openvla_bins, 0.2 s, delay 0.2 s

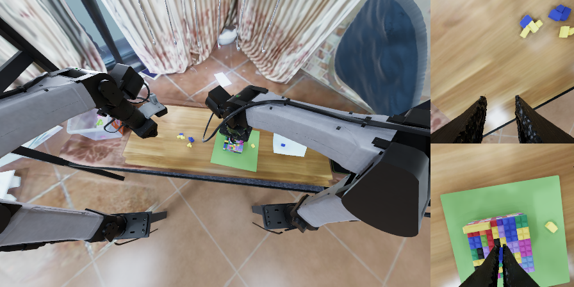R 83 -40 535, 16 12 98, 92 33 -19, 6. L -241 -44 509, 8 32 94, 77 58 -26, 32. Camera 555, 2 -40 -92

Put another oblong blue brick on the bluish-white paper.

150 128 128 128 128 127 11 138 127 132 127 133 147 88
